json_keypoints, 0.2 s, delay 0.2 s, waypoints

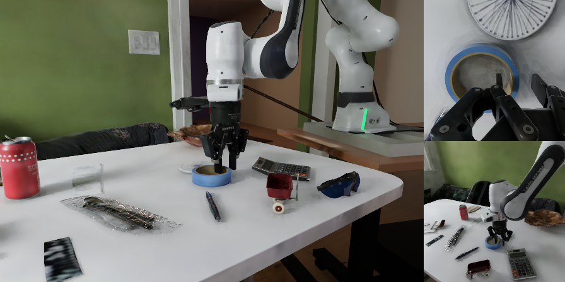R 568 259 26, 0 0 -100, -91 -42 0, 45. Camera 769 948 239, -23 -95 -20, -97 24 0
{"arm": {"points": [567.7, 259.1, 145.6, 597.1, 273.0, 25.5, 537.9, 245.5, 25.6]}}

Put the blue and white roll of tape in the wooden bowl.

{"arm": {"points": [569.3, 260.3, 144.5, 598.5, 274.1, 24.4, 539.3, 246.7, 24.5]}}
